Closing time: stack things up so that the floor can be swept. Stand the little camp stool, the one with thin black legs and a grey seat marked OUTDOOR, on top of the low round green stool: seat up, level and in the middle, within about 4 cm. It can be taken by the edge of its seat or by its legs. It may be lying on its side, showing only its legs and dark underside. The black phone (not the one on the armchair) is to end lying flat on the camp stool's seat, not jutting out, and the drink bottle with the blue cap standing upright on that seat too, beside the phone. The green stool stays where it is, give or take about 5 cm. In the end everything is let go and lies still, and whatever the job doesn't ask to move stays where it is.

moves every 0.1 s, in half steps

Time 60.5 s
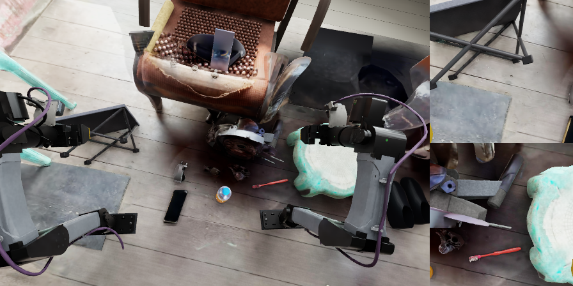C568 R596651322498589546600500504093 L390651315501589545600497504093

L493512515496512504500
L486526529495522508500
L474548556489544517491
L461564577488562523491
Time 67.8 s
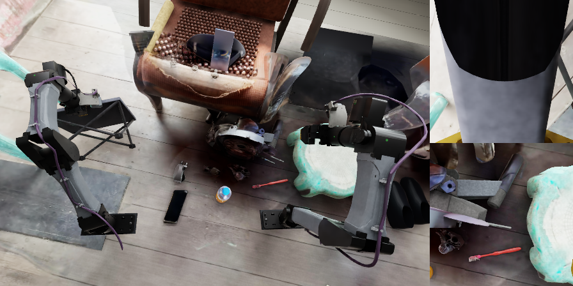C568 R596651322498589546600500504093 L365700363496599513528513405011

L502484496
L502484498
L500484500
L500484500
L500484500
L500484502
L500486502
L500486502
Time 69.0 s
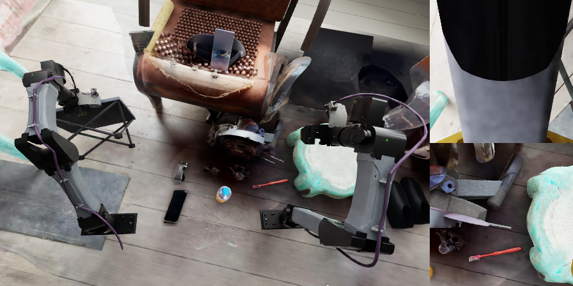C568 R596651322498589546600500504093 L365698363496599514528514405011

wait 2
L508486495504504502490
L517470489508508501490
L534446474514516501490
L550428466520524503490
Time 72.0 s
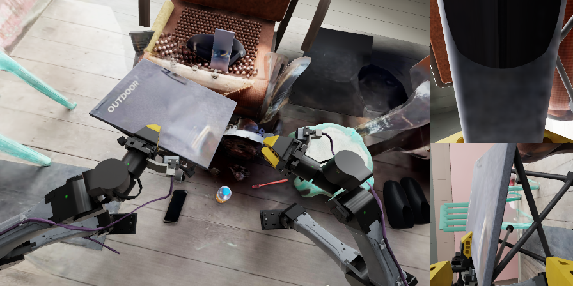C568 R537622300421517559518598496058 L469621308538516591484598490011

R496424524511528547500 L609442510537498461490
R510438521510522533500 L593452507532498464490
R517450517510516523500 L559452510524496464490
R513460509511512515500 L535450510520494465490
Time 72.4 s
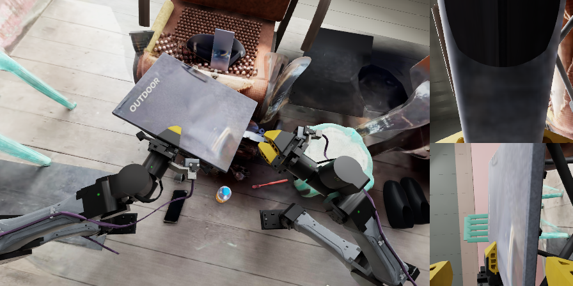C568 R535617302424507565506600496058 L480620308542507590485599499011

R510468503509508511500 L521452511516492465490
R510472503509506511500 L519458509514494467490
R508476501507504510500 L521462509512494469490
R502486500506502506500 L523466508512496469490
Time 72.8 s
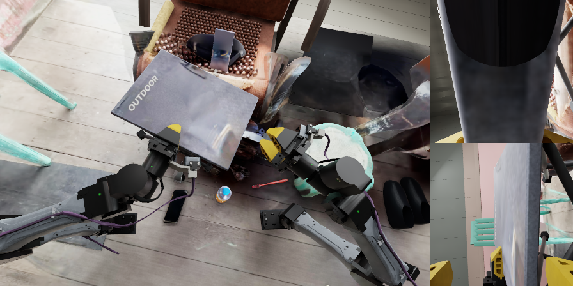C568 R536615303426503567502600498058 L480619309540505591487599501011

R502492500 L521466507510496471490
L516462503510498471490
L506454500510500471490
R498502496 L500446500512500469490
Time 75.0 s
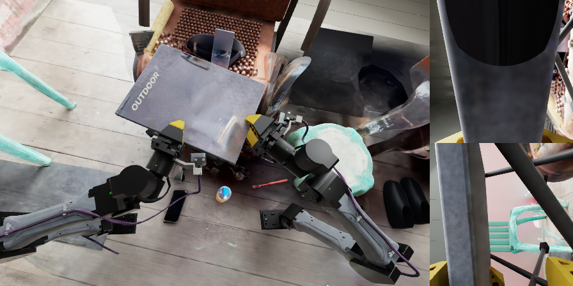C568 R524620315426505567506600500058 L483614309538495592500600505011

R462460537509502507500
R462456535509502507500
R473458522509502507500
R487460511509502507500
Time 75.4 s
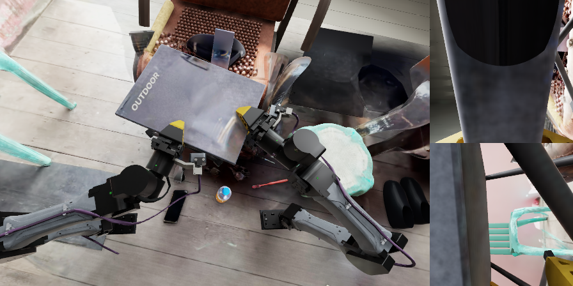C568 R519619320426504567506600500058 L483615310538496592500600505011

R496462504509502507500
R498464502509502507500
R498466502506502506500
R498468502506502506500
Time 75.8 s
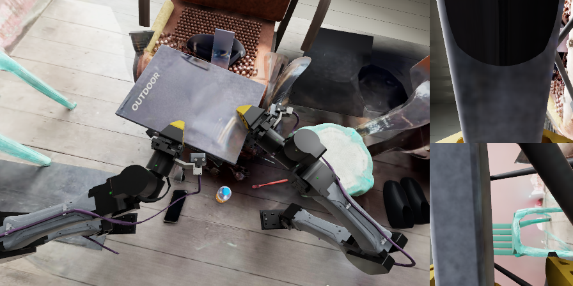C568 R519617320427502568505600502058 L483615309539496592500600505011

R498474502504502506500
R498484500
R498496502500500500460
R498500502500500500460
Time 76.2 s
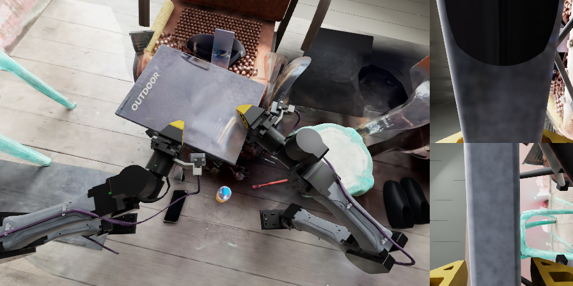C568 R518614320427499568503600504028 L483614309539495592500600505011

R500500500500500500463
R500502500500500500482
R502502500500500498487
R502502500500500498490
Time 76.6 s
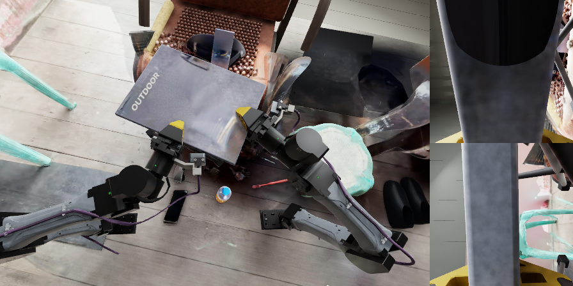C568 R518614320427499568503600504010 L483614309539495592501600505011

R502502500500500500491
R502504500500500498491
R502502500
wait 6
R500504498
R500504498
R500504498
R500504500
R500504500
R500504500
R500504500
R504482496504500506492 L504518502499500508491
R505462492509500511492 L508538503495498516491
R511442487515500517492 L510556505492498525491
R515420485520500523492 L513574507490498531491
R521400478524500530492 L515592507487498539540
R526380474529500536492 L517608509485498547540
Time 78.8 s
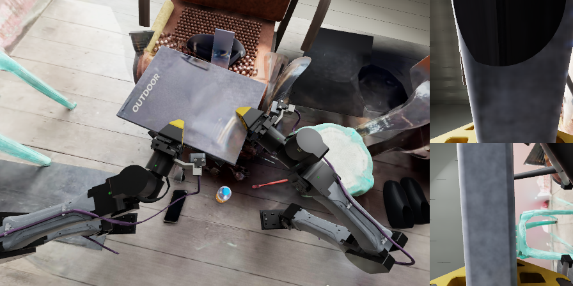C568 R518614320427500568504600505010 L483615309539496592498600505035

R532360468533500542492 L507606487485498545534
R537330461540498553491 L500598468487498541508
R537328461540498555491 L486590437491496537500
R537330461540498555491 L470590420495494536500
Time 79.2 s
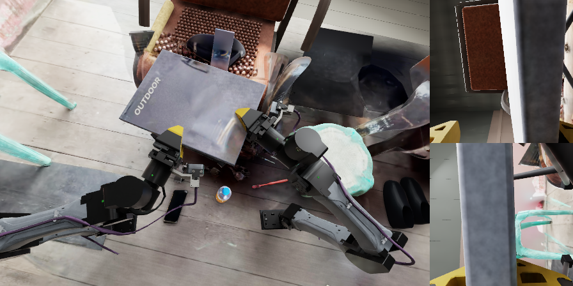C568 R518615320427501568506600505011 L482614301544496590496600506055

R537330461538498555491 L462594414497488538500
R537332461538498555491 L460592417499486538500
R553324456538500553491 L465578432500482532500
R569316453540500551491 L468564446502482524500
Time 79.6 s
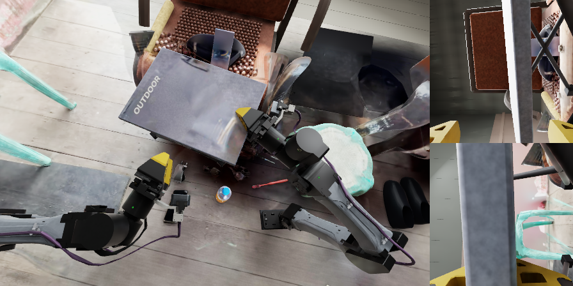C568 R519613319427499568505600506011 L475613285546495589498600507055

R592306445539502547491 L476550474501482516500
R610312442537502541491 L485540493499482510500
R622328439532502532491 L494536506496484506500
R622346437528500524491 L502534506496488504500
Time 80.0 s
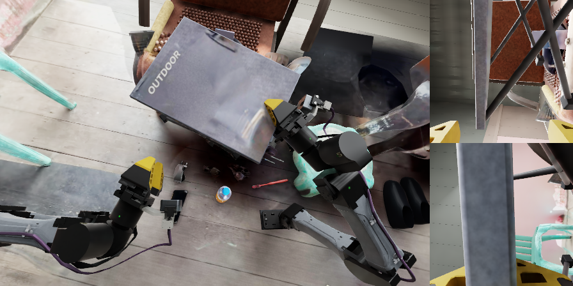C568 R536596317433488573499599516011 L470609282542491590506600507055

R614370442521498515491 L510540503497492510500
R604390445517498507491 L514546501499494516500
R593414453510496501491 L518552501499494520500
R583432460506494498491 L520556501500494522500
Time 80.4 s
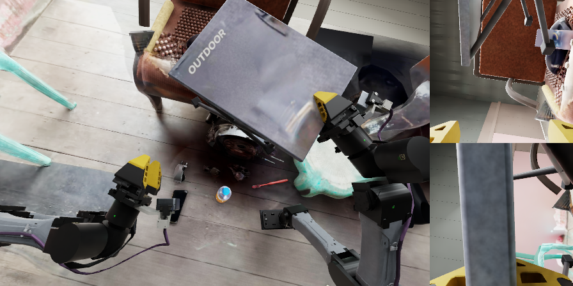C568 R558584314442487580503598518010 L469606283540489591512599507055

R576446471500494498491 L522560500498494526500
R571458483494492496491 L524564500498494528500
R576466495490494501491 L526562500498496528500
R586472502488496503491 L528558498500498526500
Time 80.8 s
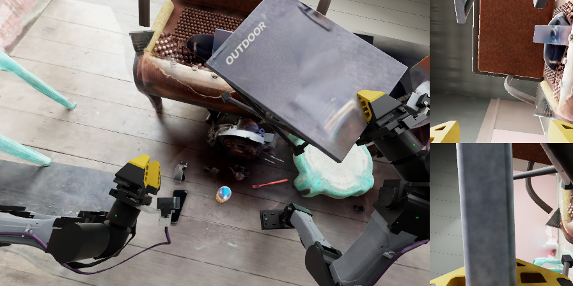C568 R575577311450491586508598516010 L469609283538491592509599506055

R601478511486502507491 L524550498500500522500
R613482514487506511491 L516532499499500516500
R619484516489510511491 L506512500500500506500
R626486517493516511491
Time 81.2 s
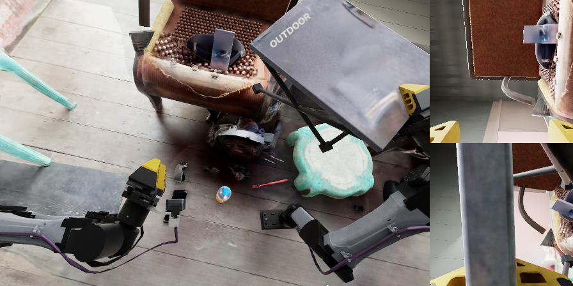C568 R597576315461495592506600508010 L472614283539494592500600506055

R630490517498522506491
R629496513502526504491
R629508511504530502491
R635518512506534502491
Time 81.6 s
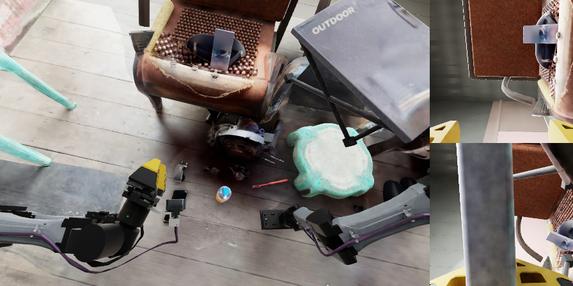C568 R616576316476495597508599507010 L472615283539494592500600506055

R639540512506538502491
R649556514506542504491 L498496500
R651572507508548503491 L498496500
R646574498510552497491 L498496500
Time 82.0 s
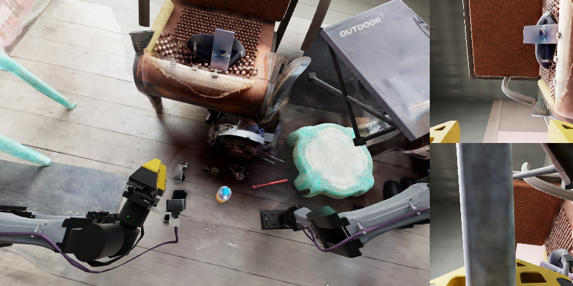C568 R636588317493495600505600505010 L472615283539494592500600506055

R630578489512550493491 L498496500
R609572478515548487491
R586568468515544481491
R574566463516540477491
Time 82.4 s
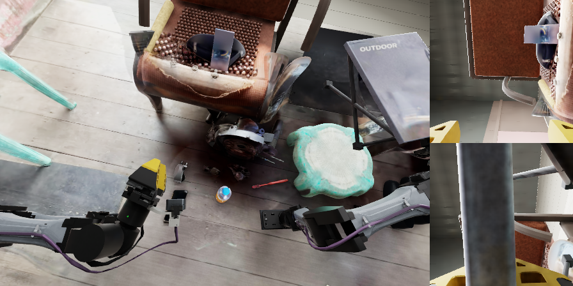C568 R654608315515497599501600503010 L472614283539494592501600507055

R563566457516534475491
R557568456514532475491
R551572454514528475491
R543574455512526475491
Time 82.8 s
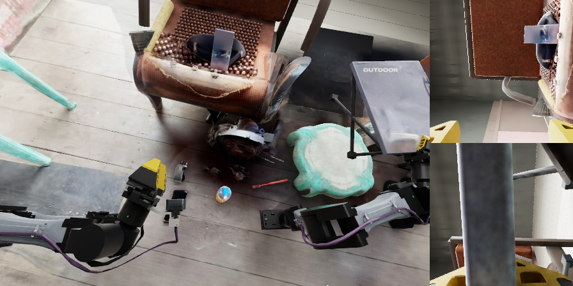C568 R664629309529497596501600503010 L472614283539494592501600507055

R535578453512522473491
R533582454512518473491
R531592454510516475491
R529604454509512479491
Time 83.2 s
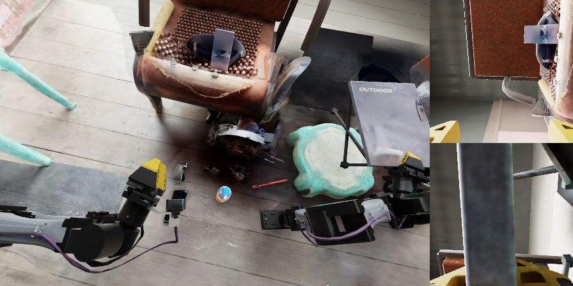C568 R669650302538496592503600503010 L472614283539494592501600507055

R517600459507508481491
R506588466507504479491
R494568478506500477491
R485556487504496478491
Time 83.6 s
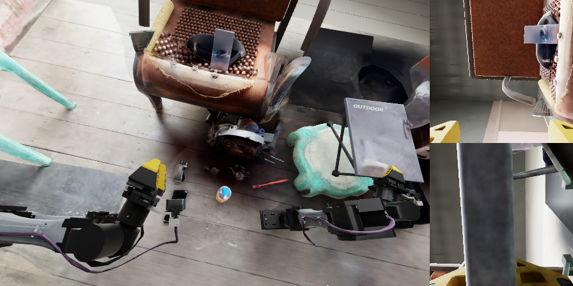C568 R674670297544497590500600503010 L472614283539494592501600507055

R482546495502494478491
R480544497503494480491
R482536497503494482491
R482530495503496484491
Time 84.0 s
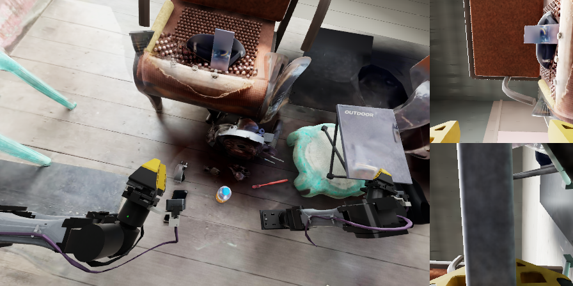C568 R674681297542497591502600502010 L472614283539494592501600507055

R480522495501496490491
R478520496502496496491
R478526496500496504491
R478536496501496510491
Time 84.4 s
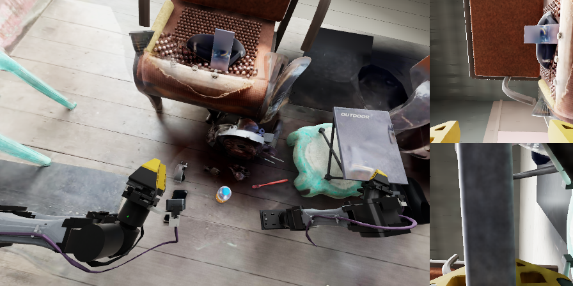C568 R673684297542498591503600501010 L472614283539494592501600507055

R480530495501496510491
R480522495503496508491
R482514495502496506491
R482512495502496506491
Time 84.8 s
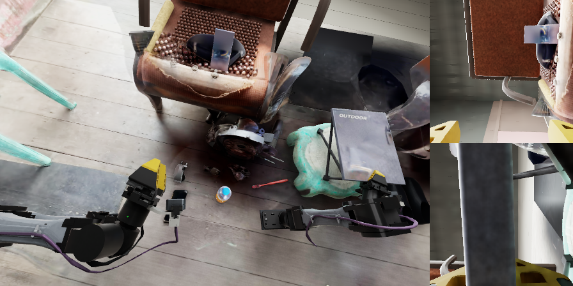C568 R673686297542500591501600500010 L472614283539494592501600507055

R482512495502496506491
R482512497502496506491
R484510499502496504491
R486506501
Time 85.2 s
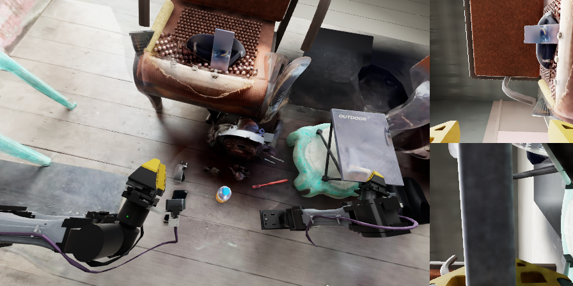C568 R672687296542500591500600500010 L471614283539494592501600506055

R488506503
R490504503
R494502502
R498502502
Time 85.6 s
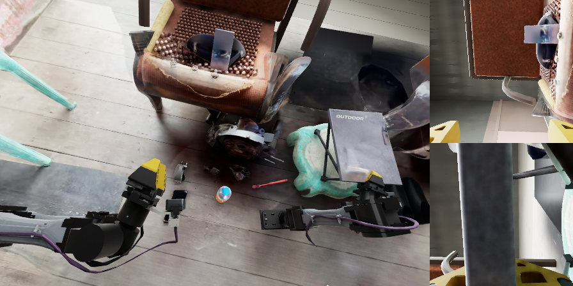C568 R671687296540499592500600501010 L471614283539494592501600506055

R500502500
hold
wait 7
R502502500500502502540
R502502500500502502540
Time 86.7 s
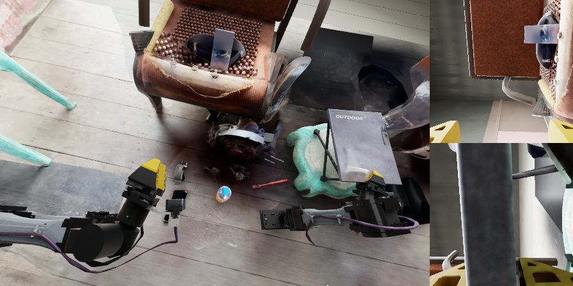C568 R670687297539499592499600501035 L471614283539494592501600506055

R502502500500502502534
R502504500500502500508
R502504498
R502504498
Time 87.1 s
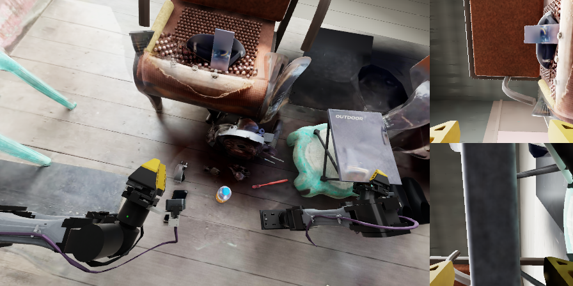C568 R670687297539499592499600502056 L471614283539494592501600506055

R504506498
R502506500
R502506476498506500500
R501504452498512500500
R500502418498518500500
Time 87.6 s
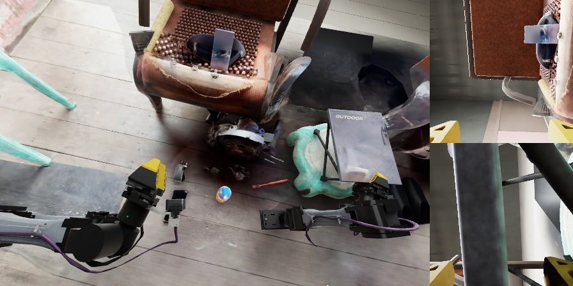C568 R671689292544500590496600502056 L471614283539494592501600506055

R497494398498520496500
R491486404499514492500
R483480423497508488500
R475458464497496490500
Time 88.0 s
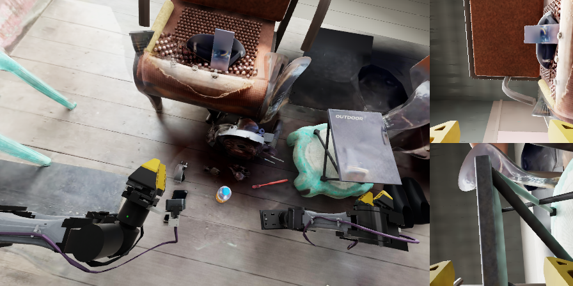C568 R672689275558500582496600503056 L471614283539494592501600506055

R470438494497490492500
R463402513498484494500
R459390515500484502500
R448390526501482512500
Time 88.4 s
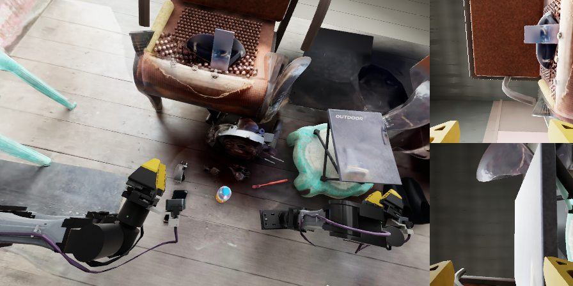C568 R667673275555496583506600500056 L471614283539494592501600506055

R442392536503480520500
R420410558504472530500
R403428577505466538500
R385452596503460546500
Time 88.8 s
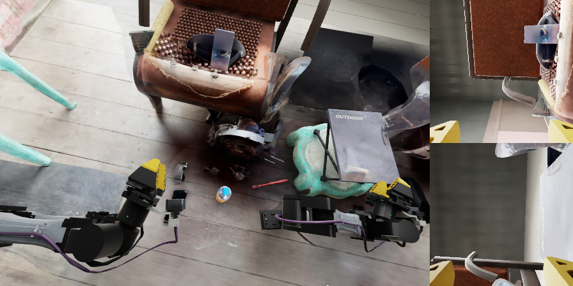C568 R655655284546497589503600501056 L471614283539494592501600506055

R375466601502458550500
R369480603500458550505
R371486599496460550505
R372494595491462549505
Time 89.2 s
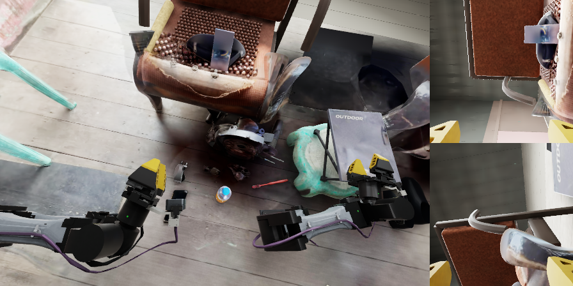C568 R633651303519504598486599499061 L471614283539494592501600506055

R374496591489464547500
R372502585485466543505
R371504579483466537500
R366502562478466528506
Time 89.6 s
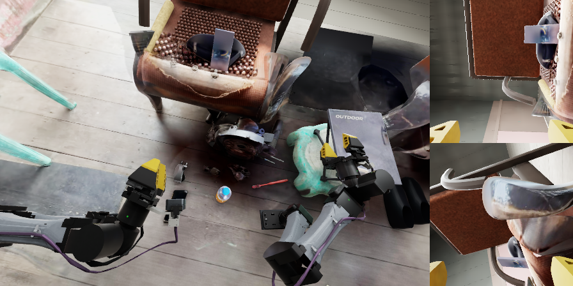C568 R609653319490512599470594485067 L471614283539494592501600506055

R363500550475466518505
R359496524472468504506
R356500508468470496500
R357504486465474484505
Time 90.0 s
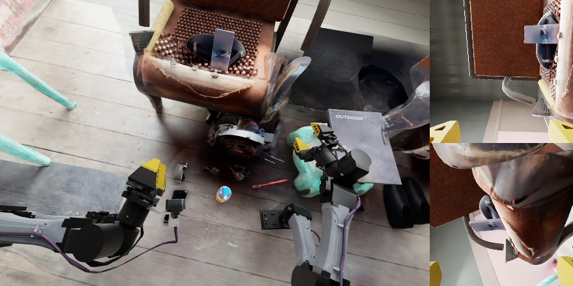C568 R582653324464524590474590466075 L471614283539494592501600506055

R360506472466476474500
R367514459466478466505
R376520455467482458500
R384528450469484454500
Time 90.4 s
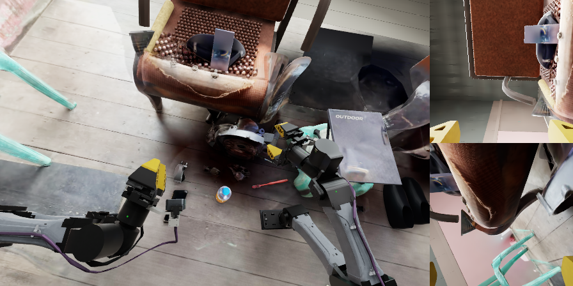C568 R553654318449543574498586449080 L471614283539494592501600506055

R390534448473486452500
R398542445475486452500
R402546445477486452500
R404554443479484453506
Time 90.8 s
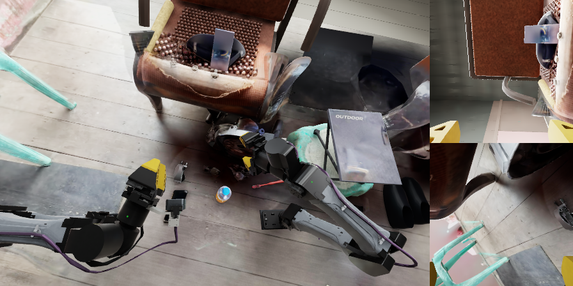C568 R529663309451566557530574440081 L471614283539494592501600506055

R406556441481482455506
R407562438483480457505
R409568438485478457500
R413578436485476459500
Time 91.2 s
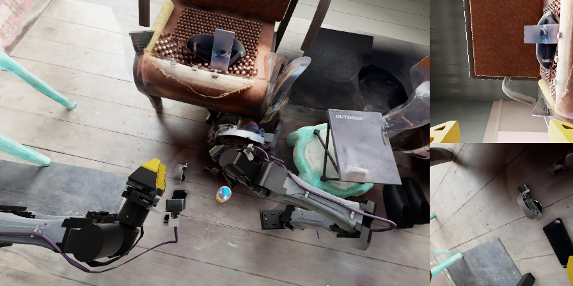C568 R509677299459581542555558440087 L471614283539494592501600506055

R415584436485474459500
R419590436485474459500
R421594435487472459500
R427600433487470461500
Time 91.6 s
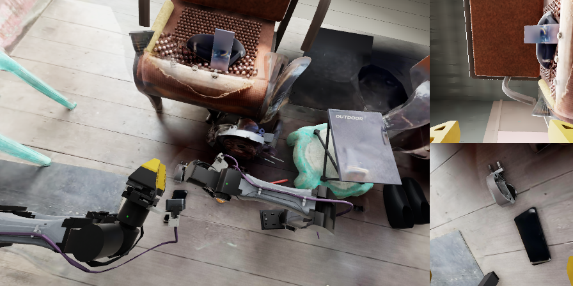C568 R492694289470591530574542447087 L471614283539494592501600506055

R431604431487468461500
R437610428487466461505
R439612426485466461505
R446614424485466461500
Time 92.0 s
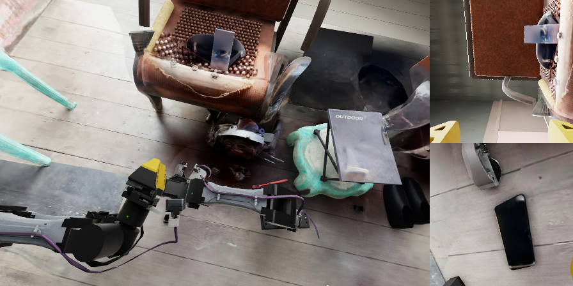C568 R477714280481596523587527458092 L471614283539494592501600506055

R455614425485466461500
R473594436485470465500
R490574447488476469500
R509536463488484475500
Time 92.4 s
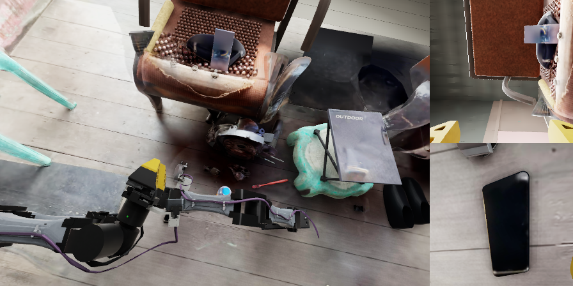C568 R468730273489598518594516470092 L471614283539494592501600506055

R520510475491490481500
R527498480493494482500
R527498482493494482500
R527498482493496482500
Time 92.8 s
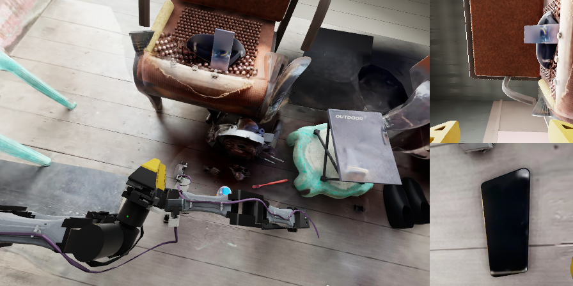C568 R467731272490598517595514471092 L471614283539494592501600506055

R527498482493496484500
R529504482493496484500
R529508486495496484500
R523506490497498488500
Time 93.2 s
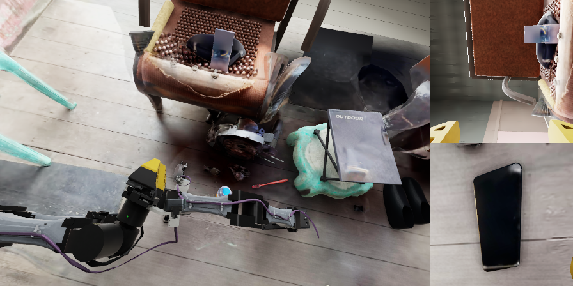C568 R469731270494599515596510473092 L471614283539494592501600506055

R516504497497500492500
R508500499
hold
hold
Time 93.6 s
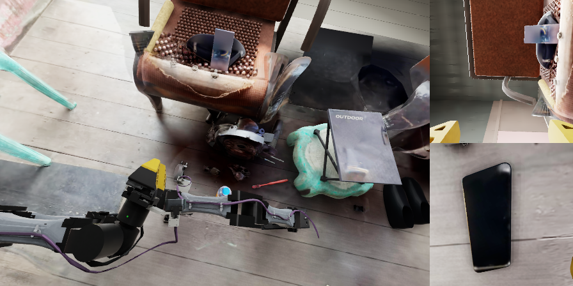C568 R471731269497599514596506473092 L471614283539494592501600506055

hold
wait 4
R492520499502500498500
R485540493504500496500
R477570486505500492500
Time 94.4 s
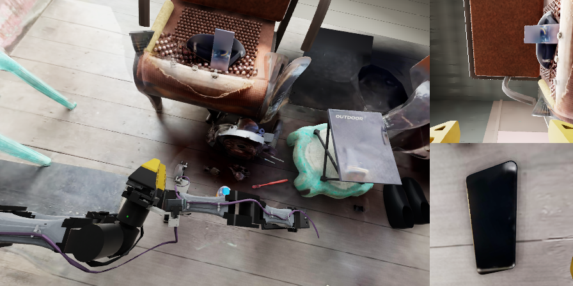C568 R469734269498599514596506473092 L471614283539494592501600506055

R477592480509500485500
R476596478511502485500
R481592481513504485500
R494570494513504487500
